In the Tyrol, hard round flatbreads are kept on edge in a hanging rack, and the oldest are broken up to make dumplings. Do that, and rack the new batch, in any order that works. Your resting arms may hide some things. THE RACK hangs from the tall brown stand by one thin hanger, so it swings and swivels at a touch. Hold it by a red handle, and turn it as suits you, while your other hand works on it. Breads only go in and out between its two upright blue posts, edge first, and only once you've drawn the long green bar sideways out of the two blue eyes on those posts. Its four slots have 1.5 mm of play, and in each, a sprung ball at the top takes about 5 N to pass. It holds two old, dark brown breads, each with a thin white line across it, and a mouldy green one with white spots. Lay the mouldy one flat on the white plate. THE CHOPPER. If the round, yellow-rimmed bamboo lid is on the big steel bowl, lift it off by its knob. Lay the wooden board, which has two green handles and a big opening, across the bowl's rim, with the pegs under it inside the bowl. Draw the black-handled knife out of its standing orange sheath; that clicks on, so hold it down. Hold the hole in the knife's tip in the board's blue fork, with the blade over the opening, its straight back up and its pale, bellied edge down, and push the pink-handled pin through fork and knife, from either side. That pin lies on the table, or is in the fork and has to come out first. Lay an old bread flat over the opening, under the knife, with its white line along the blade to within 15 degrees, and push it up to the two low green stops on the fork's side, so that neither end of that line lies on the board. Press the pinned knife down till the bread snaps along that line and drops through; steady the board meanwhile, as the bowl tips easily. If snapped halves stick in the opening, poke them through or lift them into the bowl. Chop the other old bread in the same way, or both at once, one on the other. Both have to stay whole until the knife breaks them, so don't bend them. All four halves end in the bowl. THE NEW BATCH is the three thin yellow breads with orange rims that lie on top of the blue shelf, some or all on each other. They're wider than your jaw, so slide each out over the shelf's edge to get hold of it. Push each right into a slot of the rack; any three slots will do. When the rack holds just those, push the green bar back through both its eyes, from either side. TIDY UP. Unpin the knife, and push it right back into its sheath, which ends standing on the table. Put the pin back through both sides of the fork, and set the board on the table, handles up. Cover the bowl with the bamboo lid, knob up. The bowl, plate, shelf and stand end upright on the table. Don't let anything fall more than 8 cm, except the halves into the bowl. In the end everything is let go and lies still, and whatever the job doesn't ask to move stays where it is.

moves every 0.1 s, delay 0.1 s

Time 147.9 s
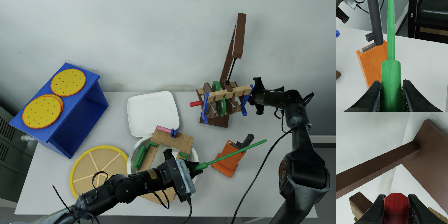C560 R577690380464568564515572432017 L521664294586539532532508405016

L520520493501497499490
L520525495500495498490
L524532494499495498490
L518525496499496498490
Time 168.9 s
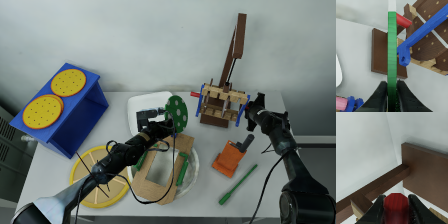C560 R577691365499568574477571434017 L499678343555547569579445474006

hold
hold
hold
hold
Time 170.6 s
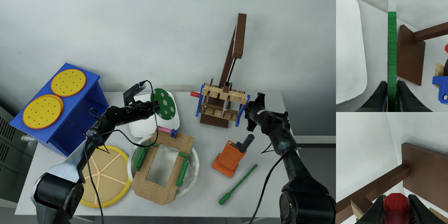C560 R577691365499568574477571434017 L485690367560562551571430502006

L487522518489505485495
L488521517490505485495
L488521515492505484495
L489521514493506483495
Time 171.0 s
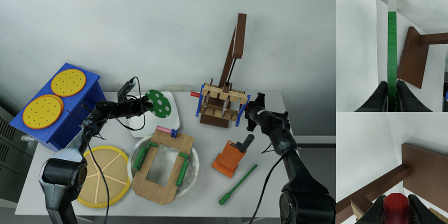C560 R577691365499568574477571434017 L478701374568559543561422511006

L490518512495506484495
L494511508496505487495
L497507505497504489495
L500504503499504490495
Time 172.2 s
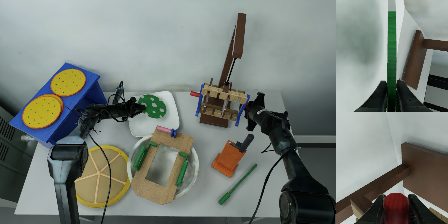C560 R577691365499568574477571434017 L470717381580548536545413518006

L505492498501503495495
L506489497501503495495
L506488497501503496495
L506489496501503496495
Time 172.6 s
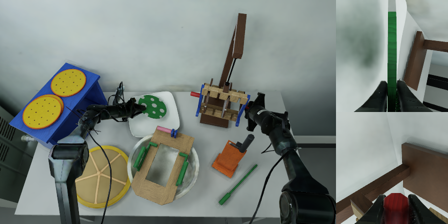C560 R577691365499568574477571434017 L470717382580548536544412518006

L506489496501503496495
L504491497501503497495
L503493499
L501495500
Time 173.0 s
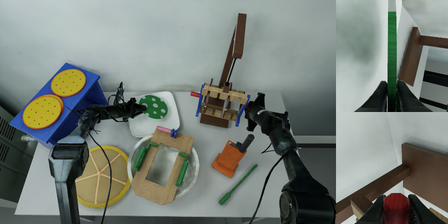C560 R577691365499568574477571434017 L472715381583545534542411517006

L500497500
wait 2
L499504499
L499508498
L499509497
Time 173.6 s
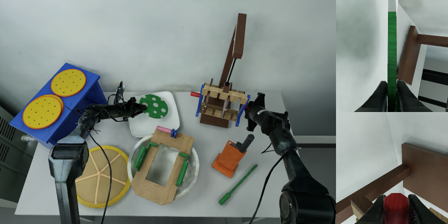C560 R577691365499568574477571434017 L472715381583544534542410516006

L499512497
L499514497
L500514498
L499516498
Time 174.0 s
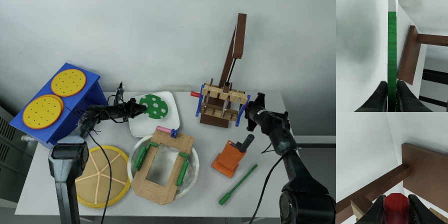C560 R577691365499568574477571434017 L472716381583544534541410514006

L499518498
L499517498
L499514498
L499511499
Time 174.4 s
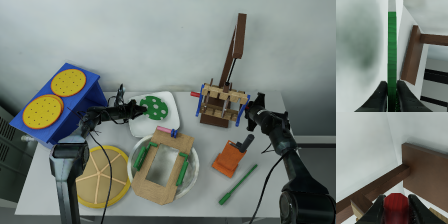C560 R577691365499568574477571434017 L472718381583544534541410515006

L500509499
L499509499
L500507499
L500505499
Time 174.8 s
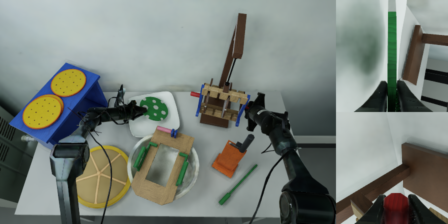C560 R577691365499568574477571434017 L471720380583544533541410516006

L500503500
hold
hold
hold
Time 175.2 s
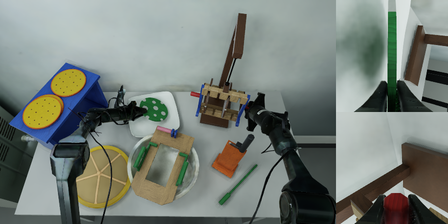C560 R577691365499568574477571434017 L471721380583545534542411516006

hold
L501500500500500500540
L500500500500500500540
L500500500500500500540
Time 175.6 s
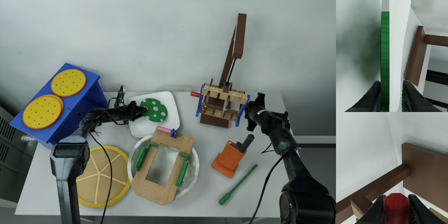C560 R577691365499568574477571434017 L471721380583545534541410516043

L501500499500501500540
L500500499500501500530
L500500499500500500514
hold
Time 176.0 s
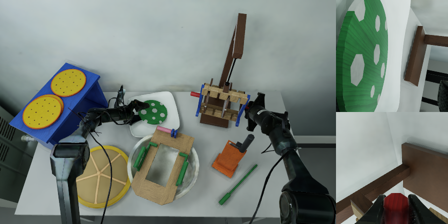C560 R577691365499568574477571434017 L471721380583545534542410516080

hold
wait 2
L492499496
L483498493
L478496491501500501500
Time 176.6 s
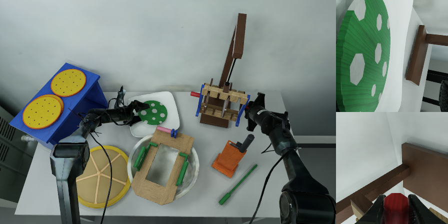C560 R577691365499568574477571434017 L470722379583545533542411518080

L477491490503500502500
L492484488506501508500
L507480486508502514500
L519477487510502520460
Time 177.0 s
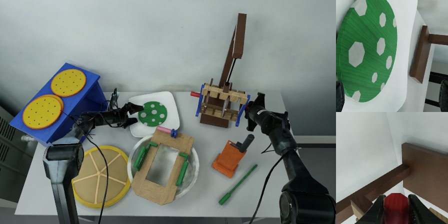C560 R577691365499568574477571434017 L465719376580549536547413515080

L527477488511502522460
L530477489512502522464
L530478489512500522483
L530477490513499521494
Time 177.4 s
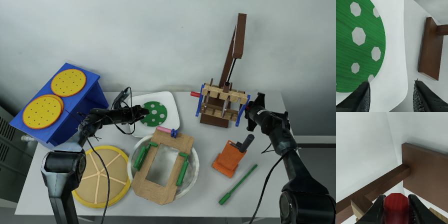C560 R577691365499568574477571434017 L476711371567562542568427499029

L530477490514499520500
L530476490516499518500
L530476490517499517500
L530477491519498515500
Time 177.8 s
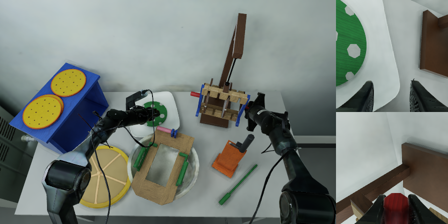C560 R577691365499568574477571434017 L487705366556566549580441488029

L530476491521498513500
L529476491523499510500
L528476491524499508500
L528476491523498509500
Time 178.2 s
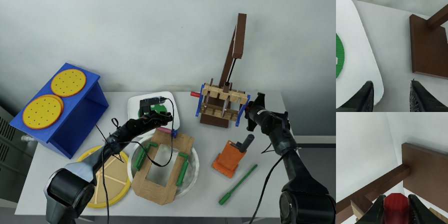C560 R577691365499568574477571434017 L498700362549560563586455475029

L517482495518498504500
L517482494519499502500
L521480492521499502500
L529474489526499503500
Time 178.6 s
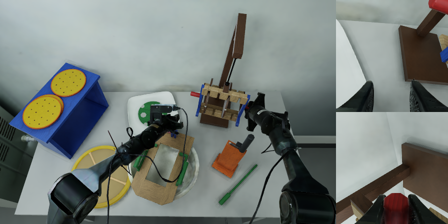C560 R577691365499568574477571434017 L504697359545551574589466469029

L537469485527499506500
L535471486525497507500
L522482493517496506500
L520482495514495506500
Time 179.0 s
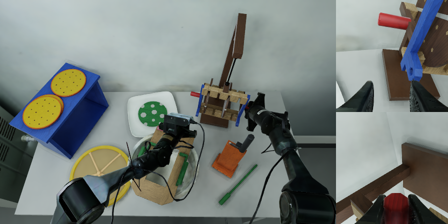C560 R577691365499568574477571434017 L516690353543533584590482461029

L520481496513495505500
L520480496513494505500
L516484496511495504500
L513486499509496504500
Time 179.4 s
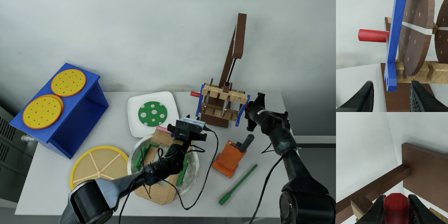C560 R577691365499568574477571434017 L522686351538525589592492463029

L511487501507496503500
L510487502507496503500
L509489502506497502500
L508490502506497502500
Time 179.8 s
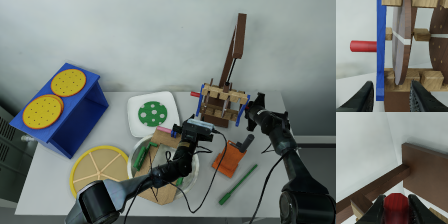C560 R577691365499568574477571434017 L526684350535522591594498465029

L508490502505497501500
L508490501505497501500
L508490500505497501500
L505492501504498501500
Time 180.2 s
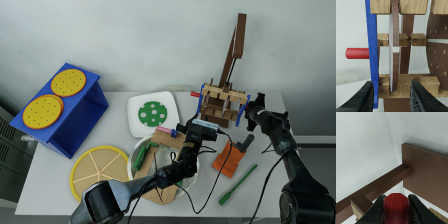C560 R577691365499568574477571434017 L529682351533519592594501466029

L502494501503498500500
L500495501
L500494501
L501494501
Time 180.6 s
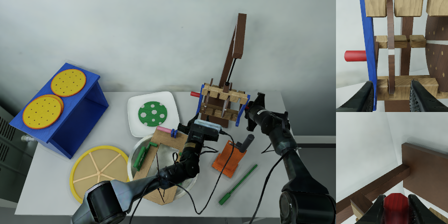C560 R577691365499568574477571434017 L529682351532519593594502467029

L501494501
L501495501
L500498500
L500499500
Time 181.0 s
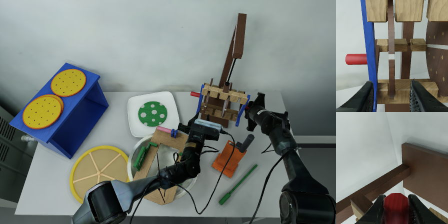C560 R577691365499568574477571434017 L529681351531517593595502468029

hold
hold
hold
L502500503
L503500506
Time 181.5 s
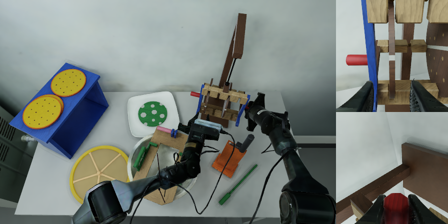C560 R577691365499568574477571434017 L529681351531517594595502468029

L503499507
L502500508499500500500
L502500509
L501501509
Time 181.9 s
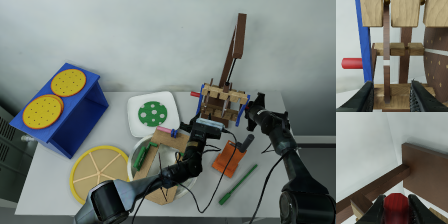C560 R577691365499568574477571434017 L531680352531516594595501468029

L500503511
L500503511
L500503510
L500502510
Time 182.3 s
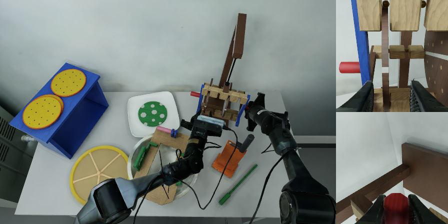C560 R577691365499568574477571434017 L532680355531516594595501468029

L501502511
L500502510
L500503510
L500503511
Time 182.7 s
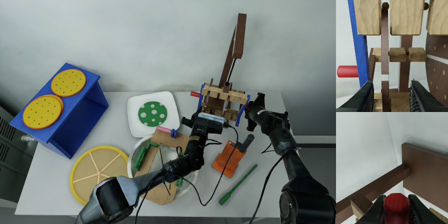C560 R577691365499568574477571434017 L533680357531516594595501468029

L501502511
L501502511
L501502511
L500502510
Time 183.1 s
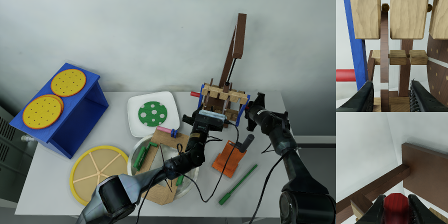C560 R577691365499568574477571434017 L534680360531516594595501468029

L499502507
L499502505
L499502503499501500471
L499502503499501500471
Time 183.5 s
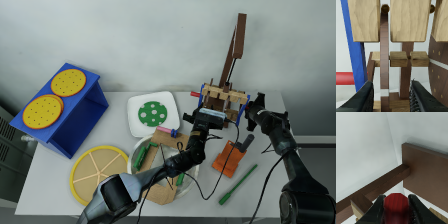C560 R577691365499568574477571434017 L534681361531516594595502468014

L498502503499501500486
L500502501499501500495
L501501500499501500495
L501501500499501500495
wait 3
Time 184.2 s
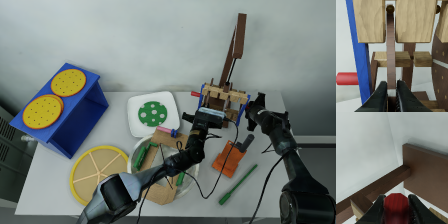C560 R577691365499567574477572434017 L533681362531516594595501469006

hold
L500501497499499500506
L500500494500498500500
L500500493
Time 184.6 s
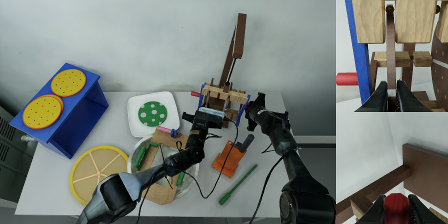C560 R577691365499567574477572434017 L533681362531517594595502468006

L500500491500496500500
L501500489500495500500
L501500488500495500500
L502500488500496500500
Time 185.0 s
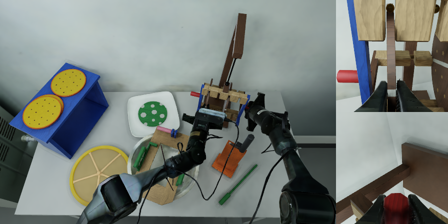C560 R577691365498568573477571434017 L533680360528517594596502471006

L502500486501497500500
R502499501 L503500486501497500500
R502499501 L503501485
R502499501 L502501483
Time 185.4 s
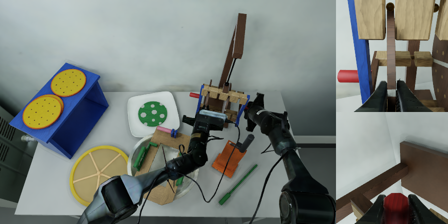C560 R576691364498568573478571433017 L532680359525517595597502474006

R503499501 L502501483
R503498501 L502501482
R503498502 L501501482
R503499502 L501500482
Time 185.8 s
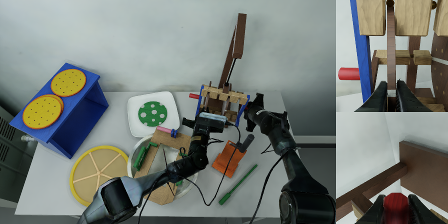C560 R576691364498568573478571433017 L532681356524517595597502475006

R503498501 L501500483500501499500
R502498501 L501499483
R502499501 L501498484
R502499501 L501498484
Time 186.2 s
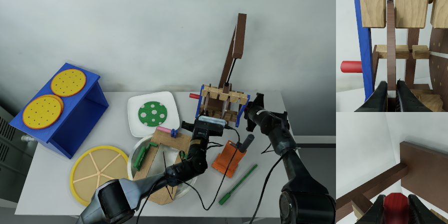C560 R576691364498568573479571433017 L531681353525518595597502474006

L500498484
L500497485
L501496488
L501496491
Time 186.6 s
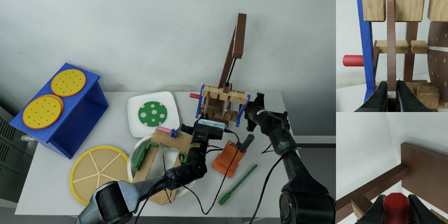C560 R577691365499568573479572433017 L531682351525518595597502474006

L501495493
L502495493
L502495493
L501495493
L501495494
